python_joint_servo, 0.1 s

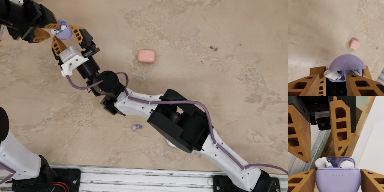R joints 59 151 104 76 19 -36, 386 243 209, 70 56 44, 42 -82 38, 49. L joints 8 106 111 -84 29 -27, 382 277 230, 23 -45 -86, 45 -74 50, 27. Camera 18 16 802, 31 0 -95, 4 -100 1
right.servo_j([1.037, 2.637, 1.809, 1.319, 0.323, -0.620])
right.gripper.move(0.049)
left.servo_j([0.145, 1.853, 1.936, -1.466, 0.509, -0.467])
left.gripper.move(0.027)

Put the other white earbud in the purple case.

right.gripper.move(0.042)
left.servo_j([0.144, 1.852, 1.921, -1.447, 0.509, -0.464])
left.gripper.move(0.028)
